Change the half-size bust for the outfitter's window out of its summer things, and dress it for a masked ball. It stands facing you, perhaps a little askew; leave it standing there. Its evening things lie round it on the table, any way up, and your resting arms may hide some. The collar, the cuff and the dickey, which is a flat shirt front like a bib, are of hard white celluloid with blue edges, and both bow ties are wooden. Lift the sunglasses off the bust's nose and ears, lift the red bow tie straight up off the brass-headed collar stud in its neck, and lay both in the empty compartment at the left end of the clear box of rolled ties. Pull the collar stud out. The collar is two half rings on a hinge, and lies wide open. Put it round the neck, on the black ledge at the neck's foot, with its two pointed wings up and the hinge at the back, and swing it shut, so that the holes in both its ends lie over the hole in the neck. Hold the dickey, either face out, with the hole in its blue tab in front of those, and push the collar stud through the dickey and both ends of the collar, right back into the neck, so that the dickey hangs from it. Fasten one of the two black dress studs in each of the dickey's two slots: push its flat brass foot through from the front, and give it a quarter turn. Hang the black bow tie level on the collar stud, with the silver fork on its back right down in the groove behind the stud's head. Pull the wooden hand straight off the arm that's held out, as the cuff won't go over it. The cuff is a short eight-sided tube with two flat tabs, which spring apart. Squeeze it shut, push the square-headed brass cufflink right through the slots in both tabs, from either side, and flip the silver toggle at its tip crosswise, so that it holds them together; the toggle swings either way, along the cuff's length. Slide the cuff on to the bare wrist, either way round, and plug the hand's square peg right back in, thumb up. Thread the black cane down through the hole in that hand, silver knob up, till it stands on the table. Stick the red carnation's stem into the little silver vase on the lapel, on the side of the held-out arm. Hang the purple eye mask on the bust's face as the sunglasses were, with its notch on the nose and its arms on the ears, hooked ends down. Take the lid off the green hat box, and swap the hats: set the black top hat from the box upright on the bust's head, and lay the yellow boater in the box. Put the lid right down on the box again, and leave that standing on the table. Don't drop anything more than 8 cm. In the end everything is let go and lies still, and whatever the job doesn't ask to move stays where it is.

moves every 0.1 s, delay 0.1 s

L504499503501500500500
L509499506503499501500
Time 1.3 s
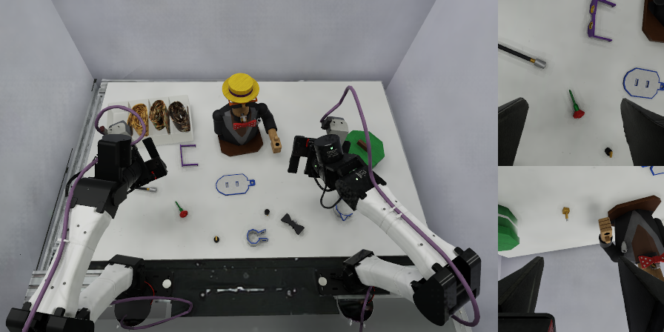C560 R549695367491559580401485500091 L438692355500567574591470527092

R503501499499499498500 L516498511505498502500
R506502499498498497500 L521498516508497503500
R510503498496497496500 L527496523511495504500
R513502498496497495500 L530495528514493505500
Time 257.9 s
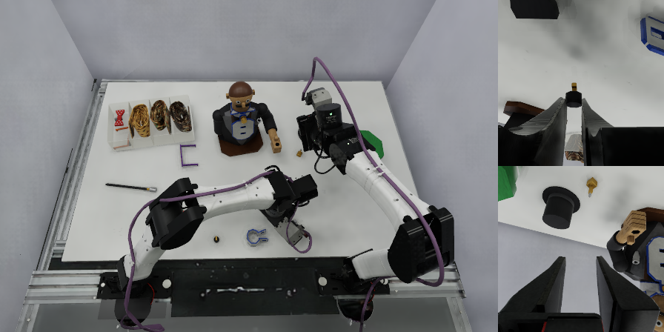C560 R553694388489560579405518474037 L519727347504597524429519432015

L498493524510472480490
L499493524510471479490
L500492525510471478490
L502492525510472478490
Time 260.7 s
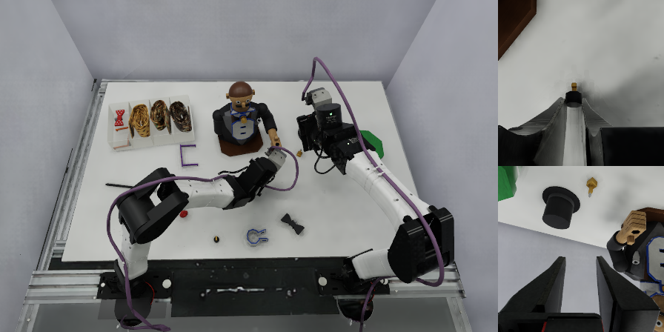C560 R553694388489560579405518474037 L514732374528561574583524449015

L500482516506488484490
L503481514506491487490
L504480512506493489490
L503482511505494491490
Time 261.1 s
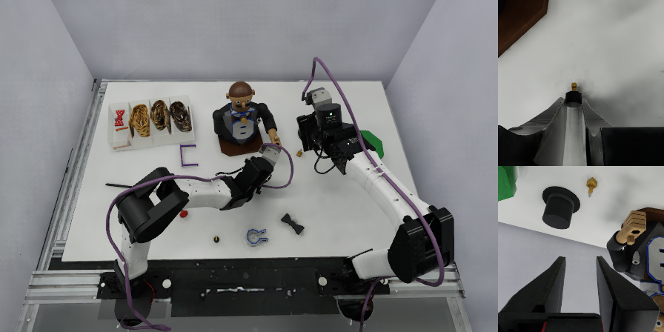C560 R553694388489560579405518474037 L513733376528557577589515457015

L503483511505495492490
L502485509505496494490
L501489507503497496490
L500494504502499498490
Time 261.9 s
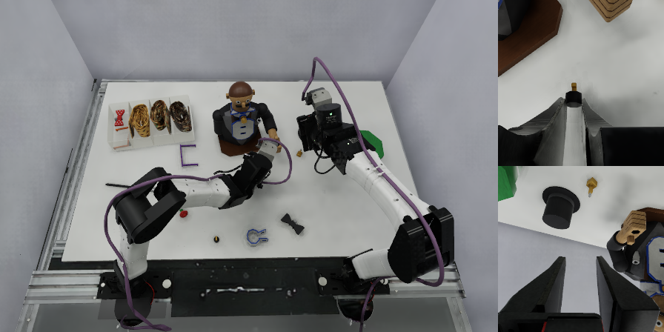C560 R553694388489560579405518474037 L514728379528551582592510462015

L500503499
L500503499
L500503499
L500502499
L500502499
L500502499
L501499503500496493490
L501496507501492486490
L500494511502488479490
L499493513502485474490
L498491514503483472490
L499489515504483470490
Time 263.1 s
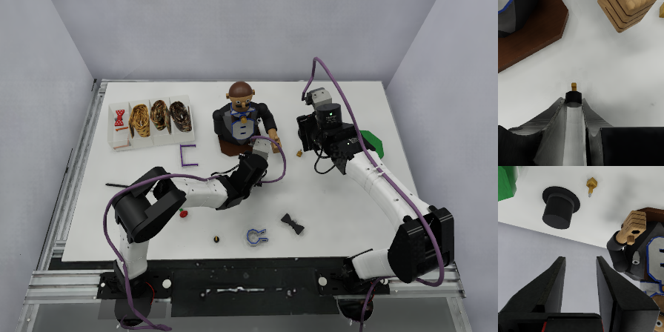C560 R553694388489560579405518474037 L513728381528546584595496470015

L498488514504483469490
L497487515504483469490
L496488514504483469490
L497488514504484469490
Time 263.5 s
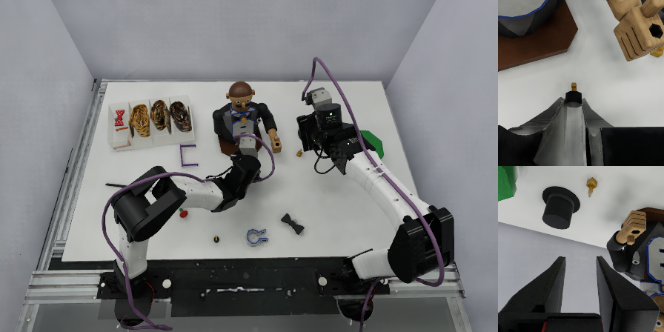C560 R553694388489560579405518474037 L512725384526537589595473484015

L496490512504484469490
L495492512503485469490
L494495511503485469490
L493499510503486469490
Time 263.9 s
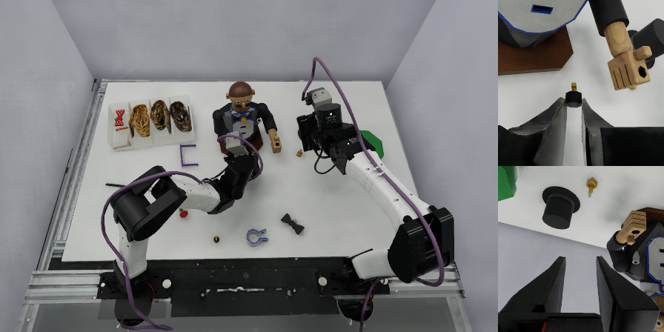C560 R553694388489560579405518474037 L511720387522526594585448494015

L493501509503487470490
L493501508503488470490
L493498508503488470490
L492497508504488469490
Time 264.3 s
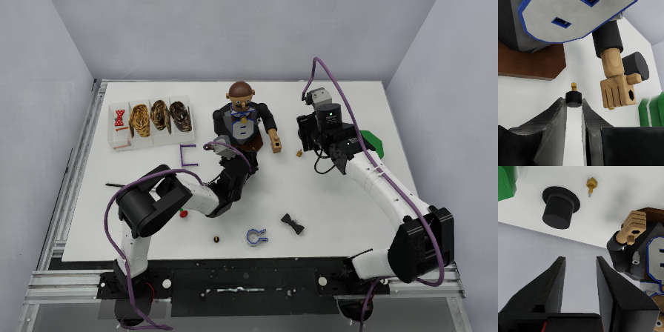C560 R553694388489560579405518474037 L509719389518518597568427501015

L492498507504489469490
L491500506504489470490
L491501505504490470490
L491500504504490470490
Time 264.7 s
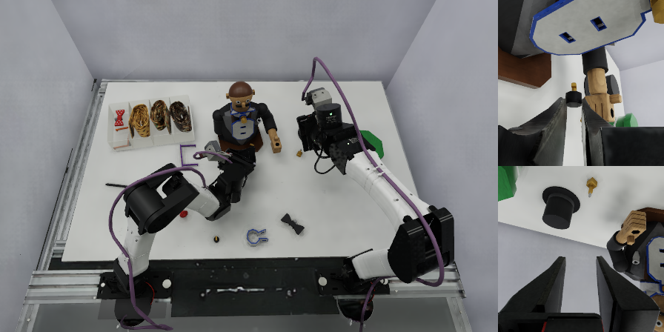C560 R553694388489560579405518474037 L508716391512510599546411503015

L491500503504491470490
L492501502504491470490
L493503501503492473490
L494505500503492475490
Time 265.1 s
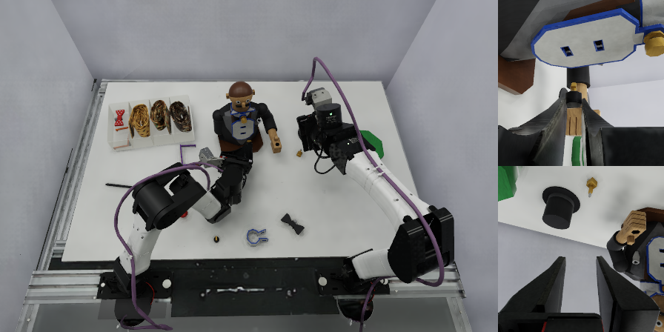C560 R553694388489560579405518474037 L506714392505502600520402502015

L496505500502494480490
L498506500502495484490
L499506504501497490490
L500507507500499494490
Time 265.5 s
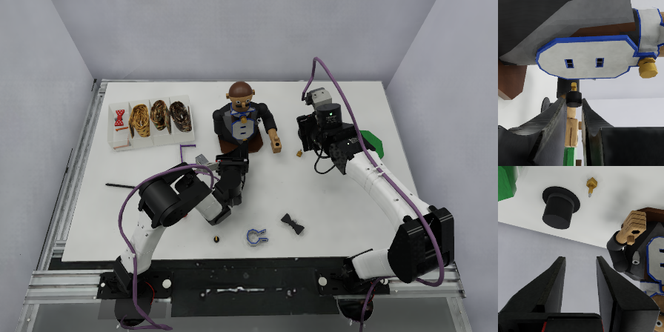C560 R553694388489560579405518474037 L503714393498500600502400500015

L502507510500500497490
L504507511
L503508512
L504509512
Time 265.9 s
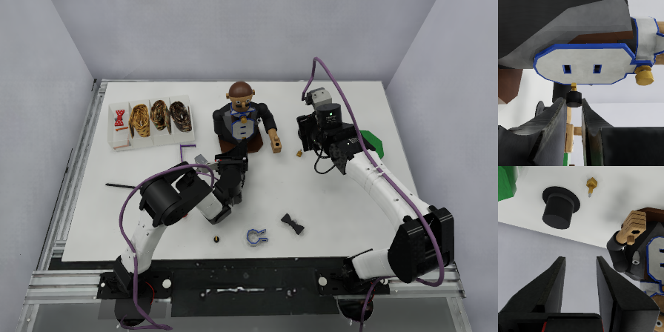C560 R553694388489560579405518474037 L502713395496499600499400499015

L505509511
L506509512
L507510509498503500490
L507512506498503500490
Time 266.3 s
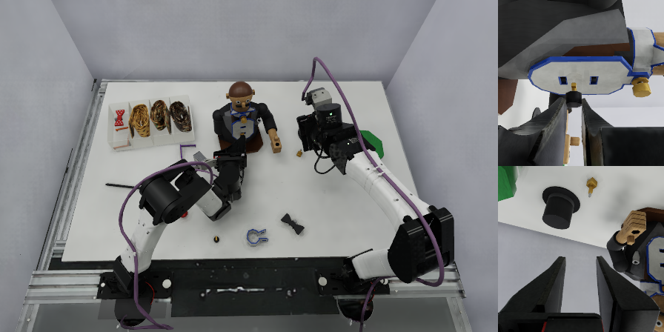C560 R553694388489560579405518474037 L501712397494498600497400497015

L508514504497503501490
L509514503497503501490
L509514503497503502490
L509514503498503502490
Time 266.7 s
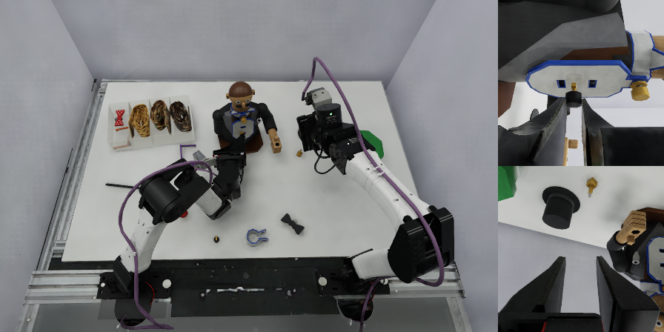C560 R553694388489560579405518474037 L500712398494498600497400497015

L507513502498503502490
L504510501
L502504500
hold
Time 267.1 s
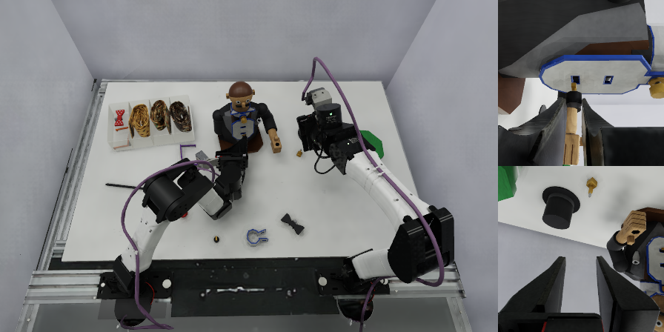C560 R553694388489560579405518474037 L502716399497500600499400500015

L499498500
L499498500
L499498500
L499498500
L499498500
L499498500
L499498500
L499498500
hold
L499498502
L498498504
L498498503
L499498502
